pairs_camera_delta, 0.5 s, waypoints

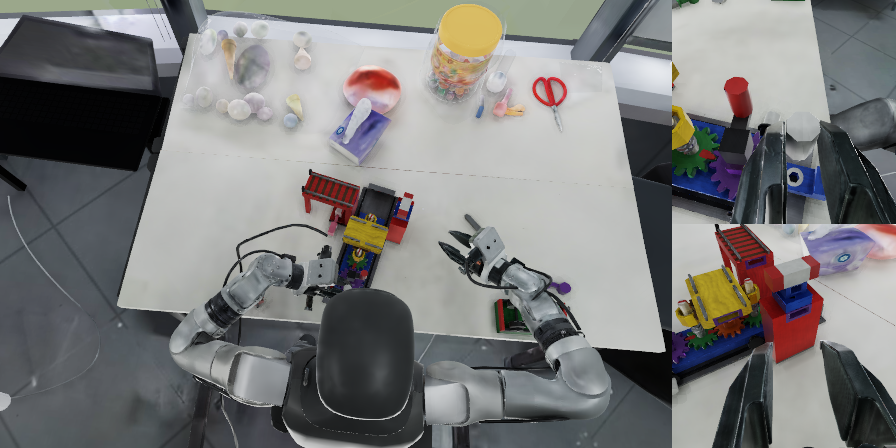R 223 31 896, -65 -48 59, 72 -63 28, 27. L 21 132 909, 87 27 42, -9 91 -40, 16. Camera 993, 2 -39 -92

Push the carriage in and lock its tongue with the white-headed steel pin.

R: position x=+0 y=+0 z=+0 rotation rx=+0.0 ry=-0.1 rz=+0.0 grip=+1 | L: position x=-4 y=+10 z=+21 rotation rx=+0.8 ry=-1.2 rz=+0.0 grip=-16
